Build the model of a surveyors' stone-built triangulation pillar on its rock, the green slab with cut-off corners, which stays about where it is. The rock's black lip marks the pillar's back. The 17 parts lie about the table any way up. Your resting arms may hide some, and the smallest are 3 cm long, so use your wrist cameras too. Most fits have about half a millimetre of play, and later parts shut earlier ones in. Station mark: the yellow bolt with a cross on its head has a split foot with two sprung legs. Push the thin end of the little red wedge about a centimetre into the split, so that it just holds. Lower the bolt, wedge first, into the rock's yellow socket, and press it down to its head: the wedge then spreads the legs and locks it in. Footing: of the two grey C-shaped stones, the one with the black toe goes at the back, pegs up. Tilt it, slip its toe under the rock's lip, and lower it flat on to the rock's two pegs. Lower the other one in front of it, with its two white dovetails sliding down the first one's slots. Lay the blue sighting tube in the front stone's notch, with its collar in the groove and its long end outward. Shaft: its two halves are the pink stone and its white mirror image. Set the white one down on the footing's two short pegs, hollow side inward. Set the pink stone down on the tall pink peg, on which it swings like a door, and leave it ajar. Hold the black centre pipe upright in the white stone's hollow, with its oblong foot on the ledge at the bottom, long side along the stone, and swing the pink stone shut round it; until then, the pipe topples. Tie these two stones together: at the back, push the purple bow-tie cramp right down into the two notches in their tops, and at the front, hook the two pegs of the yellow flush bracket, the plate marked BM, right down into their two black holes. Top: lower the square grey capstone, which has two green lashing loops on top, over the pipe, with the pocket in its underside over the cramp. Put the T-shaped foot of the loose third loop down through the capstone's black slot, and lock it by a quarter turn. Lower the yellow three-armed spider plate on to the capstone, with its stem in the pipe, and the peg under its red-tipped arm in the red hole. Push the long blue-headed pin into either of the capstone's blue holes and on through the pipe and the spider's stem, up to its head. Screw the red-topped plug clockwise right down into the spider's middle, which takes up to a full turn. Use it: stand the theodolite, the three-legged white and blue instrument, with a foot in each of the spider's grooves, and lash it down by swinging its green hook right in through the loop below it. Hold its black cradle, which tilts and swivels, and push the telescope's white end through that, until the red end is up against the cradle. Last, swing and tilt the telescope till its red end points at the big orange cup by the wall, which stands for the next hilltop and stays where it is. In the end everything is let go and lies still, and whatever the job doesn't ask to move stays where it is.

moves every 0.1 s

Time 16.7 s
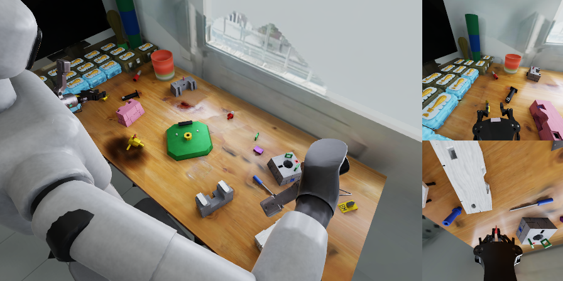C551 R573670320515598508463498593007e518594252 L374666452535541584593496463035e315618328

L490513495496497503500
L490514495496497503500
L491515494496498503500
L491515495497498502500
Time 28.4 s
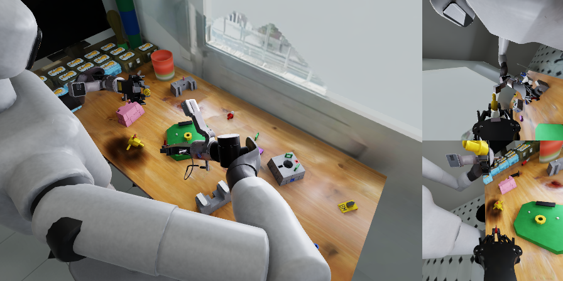C551 R461650361422549540562546563007e523583264 L451613387579475444494588452020e336640378

L507500478518509499490
L507501478518509499490
L506502479518509499490
L506504481518508499490
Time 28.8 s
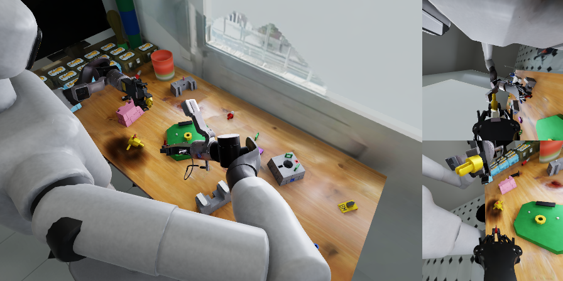C551 R461650361422549540562547563007e523583264 L454615379571491431489597477020e342639385

L505505483518508500490
L505505483518508500490
L505506484519508500490
L505507486519508500490
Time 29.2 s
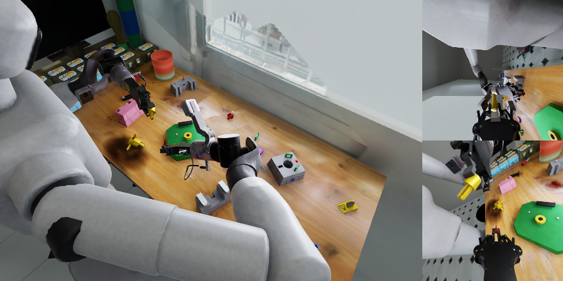C551 R461650361422549540562547563007e523583264 L456619372564511424486599503020e347637393

L504508489519507500490e508485526
L504508490519507500490e506482527
L503509490519507501490
L504509492519506501490
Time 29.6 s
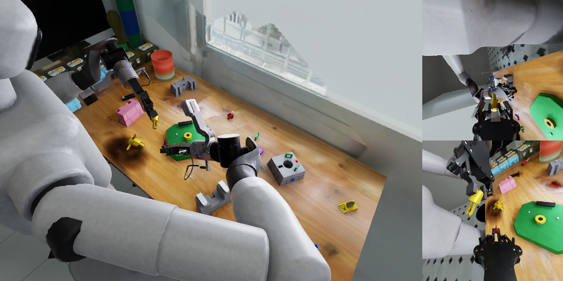C551 R461650361422549540562547563007e523583264 L458624369556533424485594530020e351632402

L505509494519506501490
L505509496519506501490e511477526
L505508497519506501490e510473527
L504510499520505502490
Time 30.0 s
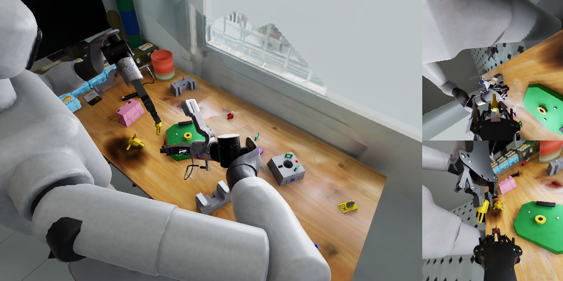C551 R461650361422549540562547563007e523583264 L461629368550554432486582555020e356624410

L505509499520505502490
L504507500518504501490e513478518
L504505501515504500490e509476518
L502506503512503501490
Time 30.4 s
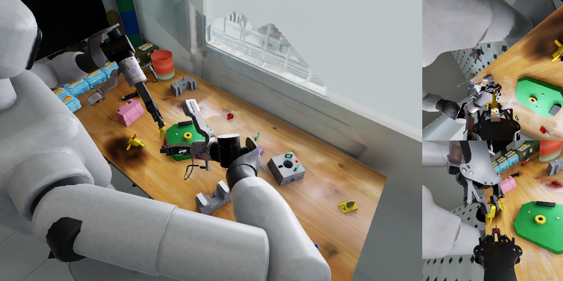C551 R461650361422549540562547563007e523583264 L462632369545570444487567573020e361617417

L501502501507502501490
L501502500507502501490e504484509
L502504501509502501490e506480511
L502505503511502501490
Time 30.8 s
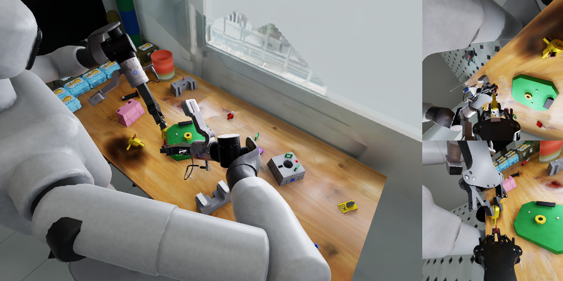C551 R461650361422549540562547563007e523583264 L463634370543577452487558581020e364611420

L502504502509502500490
L501501499505502500490e504488506
Le500489505
hold
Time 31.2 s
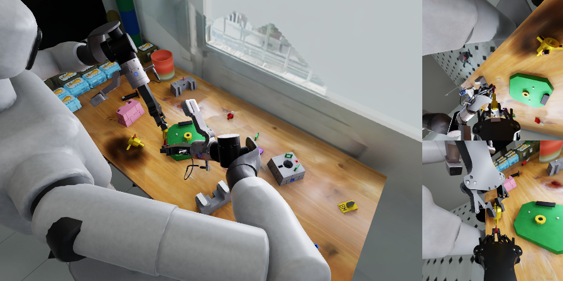C551 R461650361422549540562547563007e523583264 L464635370542580456488553584020e365608422

hold
hold
hold
R500499500499499499493
R500497501499498498493
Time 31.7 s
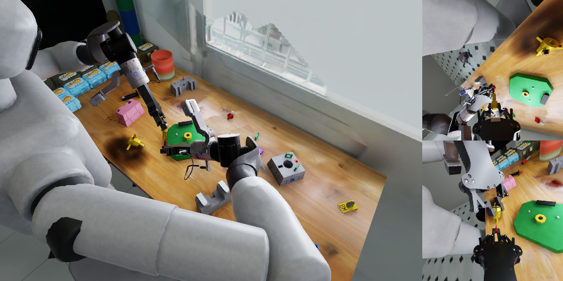C551 R461650361423550539562547563007e523583264 L464635370542580456488553584020e365608422

R500495503
R500496503
R500497502
R500496502
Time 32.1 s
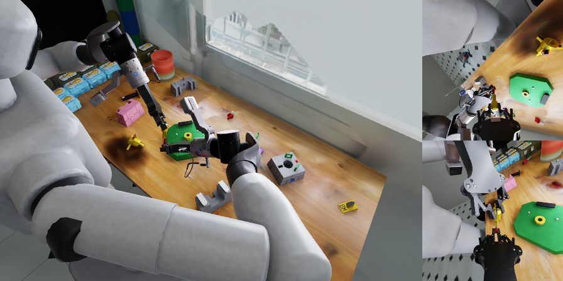C551 R461649362423550538562546564007e524582265 L464635370542580456488553584020e365608422

R500496503
R500496503
R500496503
R501496503
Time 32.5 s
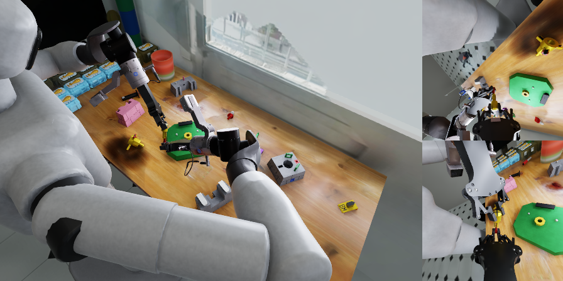C551 R461648362422550538561546564007e524582265 L464635370542580456488552584020e365608422

R501496503
R501496503
R501497502
R501498502
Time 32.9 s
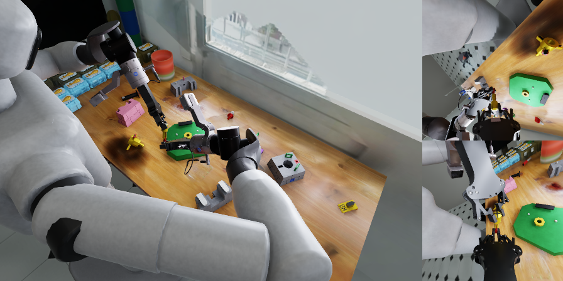C551 R461647363422550538561546564007e524581266 L464635370542580456488552584020e365608422

R501498502
R501498502
R501498502
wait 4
R500501500500501500520
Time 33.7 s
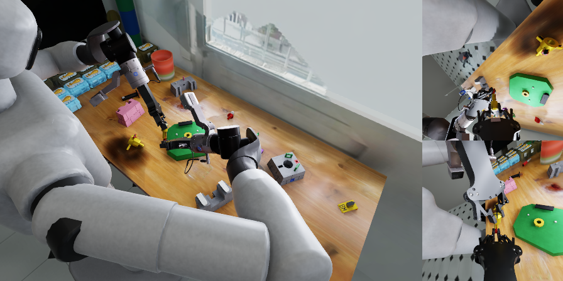C551 R461647363422550538561546564008e524581266 L464635370542580456488553584020e365608422

R500501500500501500520
R500500499500500500517
hold
hold
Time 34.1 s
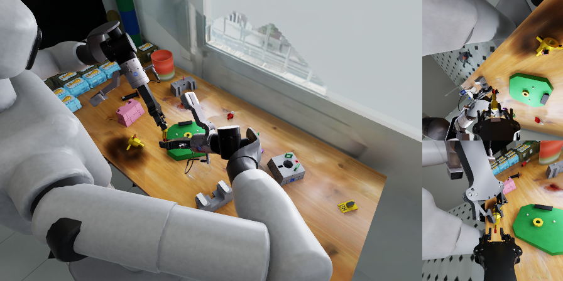C551 R461647363423550539562546564026e524581265 L464635370542580456488553584020e365608422

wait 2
R501501497
R503502495
R506502492
R509503489
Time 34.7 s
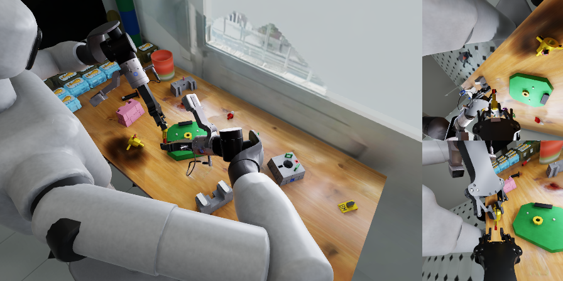C551 R463647361422550538561546564026e523581263 L464635370542580456488553584020e365608422

R506502493
R505502494
R506502493
R506503493
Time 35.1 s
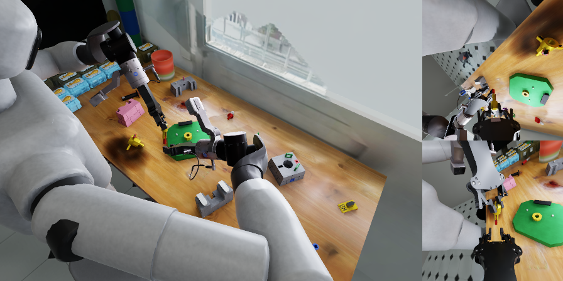C551 R465647358422550538561546564026e523581261 L464635370542580456488553584020e365608422

R506503494
R505502494
R505502494
R505502494
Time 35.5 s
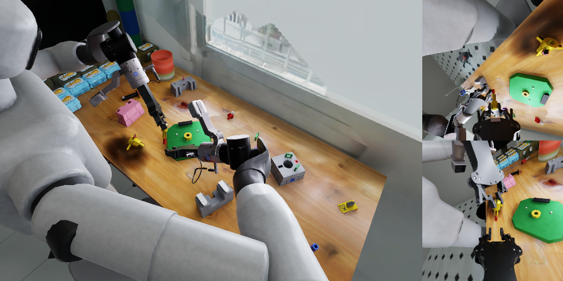C551 R467648356422550538561546564026e522581259 L464635370542580456488553584020e365608422

R504502496
R502502499
R501501500
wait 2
R509508497503502494500 L506502510506498499490
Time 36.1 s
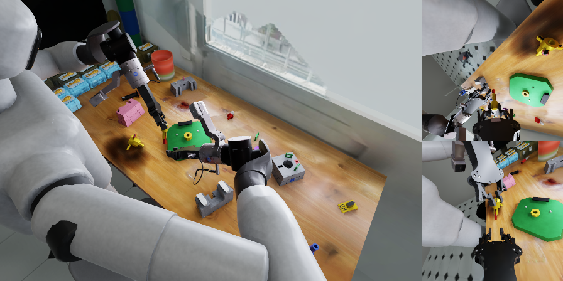C551 R469649355424551539563544564026e522581257 L464635371542580458488551585020e366607422

R518516494506504488500 L511504520513497498490
R521520492508505486500 L514505522516497498490
R520521493508505486500 L514507522516497498490e510481507
R519525492508505487500 L514509521515497498490e508479508
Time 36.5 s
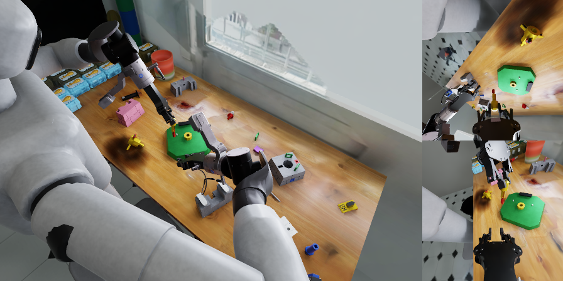C551 R478657353438560551574522564026e519581249 L470638380546586478485532594020e369604423

R519527492508505487500 L512511525516497499490
R518530491507505487500 L512513523515497499490
R517531492506505488500 L512514521514496499490
R509522493503503493500 L508510512509497500490e507486504
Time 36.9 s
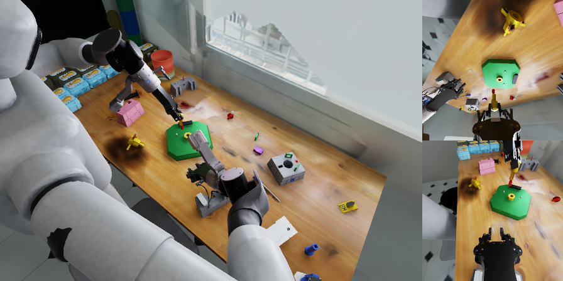C551 R485668351453564560580501560026e516582244 L474643389548588498481512597020e373602424

R502510496 L508513512509498500490e507483505
R500502499 L510515521513498499490
L506514514508498500490
L502515503
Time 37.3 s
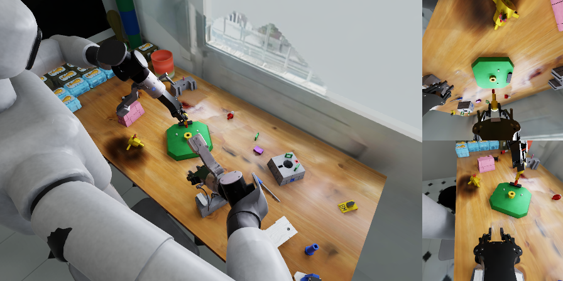C551 R486669350454565561580500560026e516582244 L477648395549587511478500598020e375599425

L501516501e500495501
L500517499e499493502
L499512504
L499509503
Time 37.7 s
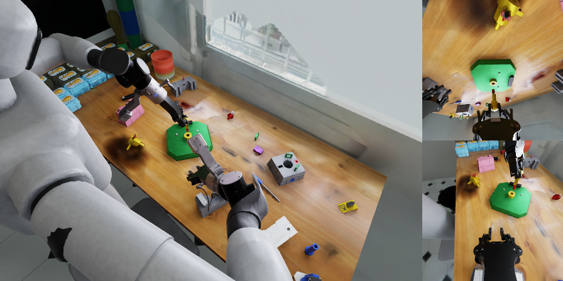C551 R486669350454565561580500560026e516582244 L477653394549587511479500598020e375599425

L500509502
L500509502
L500509501
L500508500e500496501
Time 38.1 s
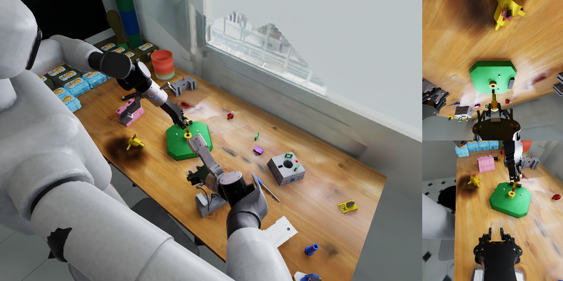C551 R486669350454565561580500560026e516582244 L477656395549587510478500598020e375600425

L500506500e500494502
L500502502
L500501503
L500500502
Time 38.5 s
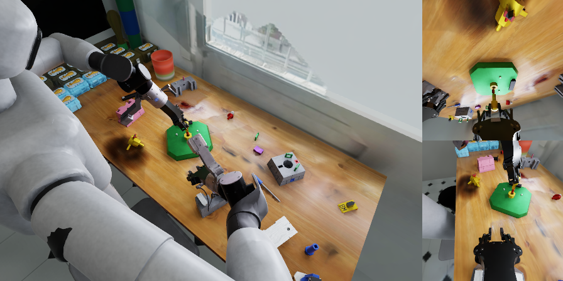C551 R486669350454565561580500560026e516582244 L477657394549587510479500598020e375599425

L500500502
L500500502
L500500502
L500500502
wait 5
L500502501
L500503500
L500504500
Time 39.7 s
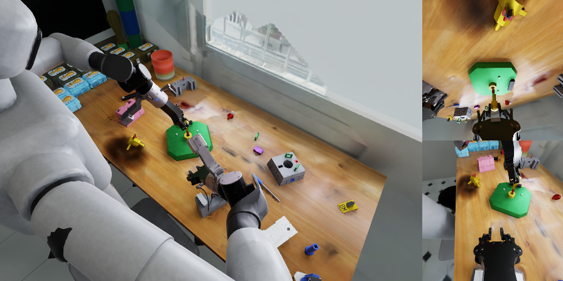C551 R486669350454565561580500560026e516582244 L477658395549587511478500598020e375599425

L500504499
L500503499
L500503499
L500503499
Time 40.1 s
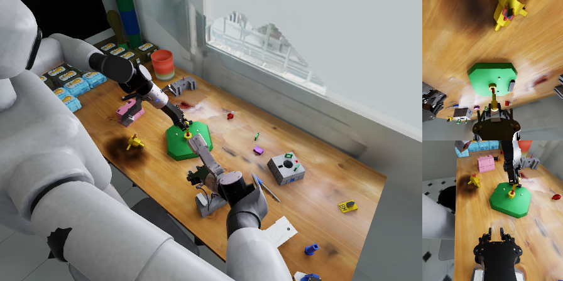C551 R486669350454565561580500560026e516582244 L477659395549587511478500598020e375599425

L500503499
L500503499e502496501
L500503498e502495501
hold
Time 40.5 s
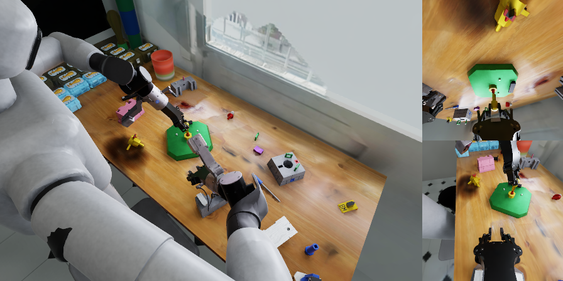C551 R486669350454565561580500560026e516582244 L477660395548587511478500597020e375598425

hold
hold
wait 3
L501502500
L501505500
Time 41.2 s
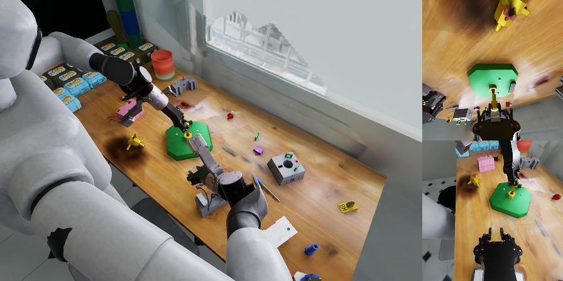C551 R486669350454565561580500560026e516582244 L477660395549587511478500598020e375598425

L501505499
L500506498500499500490
L501506499
L500505499
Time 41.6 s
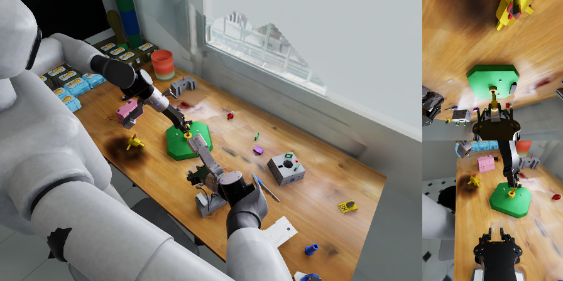C551 R486669350454565561580500560026e516582244 L478662395549586512477500597020e376599425

L500504499
L500504499
L500505499
L500505499
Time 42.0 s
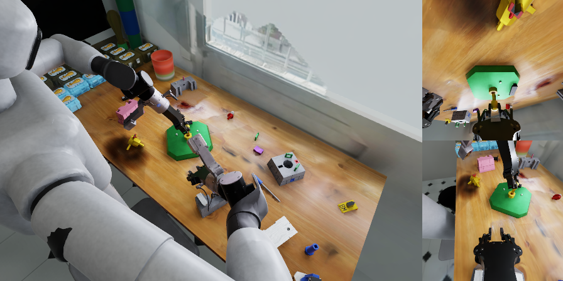C551 R486669350454565561580500560026e516582244 L478664395549586512477500597020e376600425

L500505499
L500505499
L500506499
L499508499
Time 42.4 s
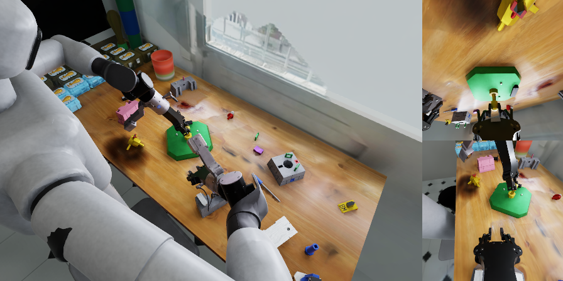C551 R486669350454565561580500560026e516582244 L478665395549586511477500597020e376600424

L499506500
L500506500
L500507500
L500505500
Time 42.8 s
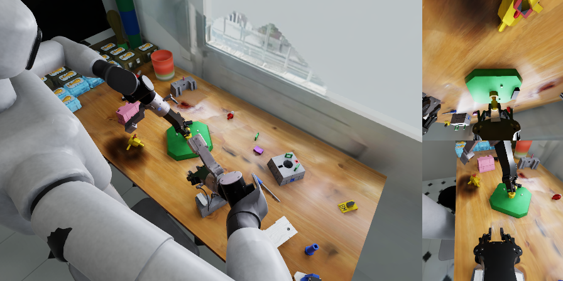C551 R486669350454565561580500560026e516582244 L478668395549586511477500597020e376601424

L500505500
L500507500
L500505500
L500505500
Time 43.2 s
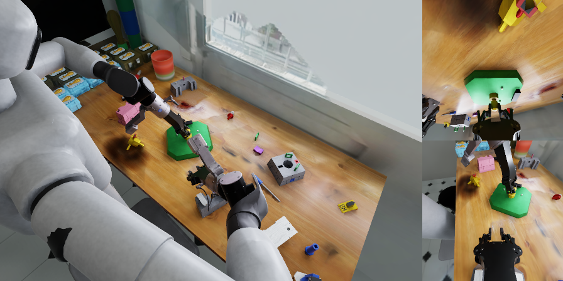C551 R486669350454565561580500560026e516582244 L478669395549586511477500597020e376602424

L500507500
L500506500
L499506500
L499507500
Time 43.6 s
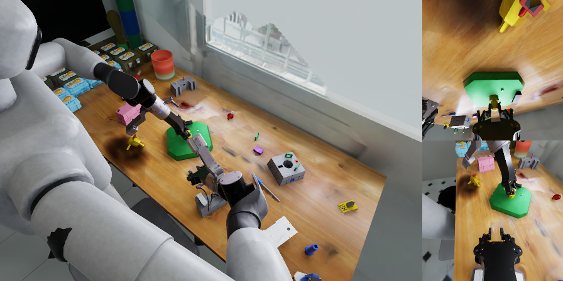C551 R486669350454565561580500560026e516582244 L478671395549586511477500597020e376603424

L499506500
L500500500
L500500500500500500490
hold
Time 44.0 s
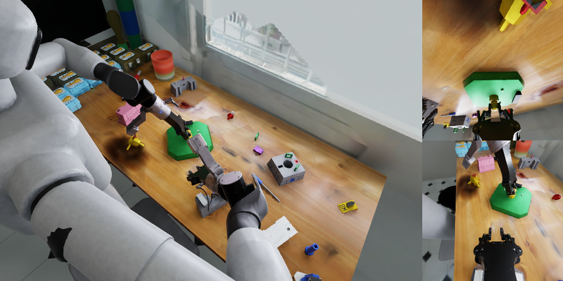C551 R486669350454565561580500560026e516582244 L478671395549586512477500597020e376603424

hold
hold
hold
R500495514501505500500 L500501500500500500514
R500490529501510500500 L500501500500500500510
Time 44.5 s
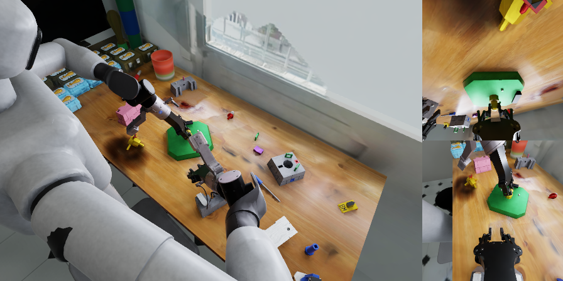C551 R486668354458565564584500555026e517582245 L478671395550586512477500597024e376602424

R497488531501509500500 L499501500500500500508
R496490530500508499500 L498486499
R498492531500509499500 L496471499
R496492533501509500500 L498460500
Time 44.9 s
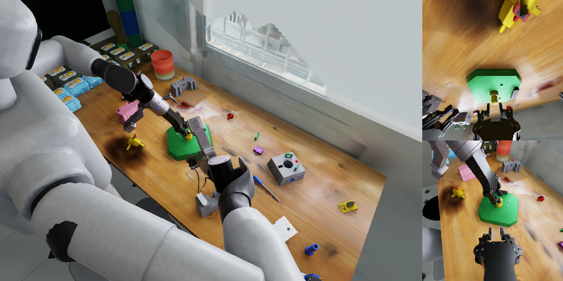C551 R486665366468565569591500542026e520583252 L477664394549587511477500597028e375600424

R497496520501505500500 L499474501
R496499522501505500500 L500488505495498499500
R499501532500510500500 L497495508490495501500
R496501533500509500500e506516527 L498495512490494501500
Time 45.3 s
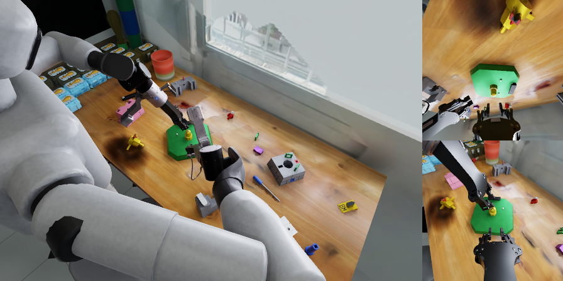C551 R486665377477565573595499531026e522586260 L476659396549587505473509596028e372597425

R496501518500504500500e502512513 L498495513488494500500
R498501505 L497495515484492500500
L496496518483490500500
L496497518484490500500
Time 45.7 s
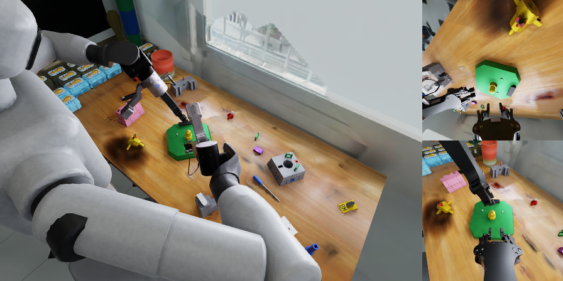C551 R485665380478565573596500529026e523588263 L475657400549587491463530588028e366596426

L496498518484490500500
L496498517484490500500
L496498517484489500500
L496498517484489499500
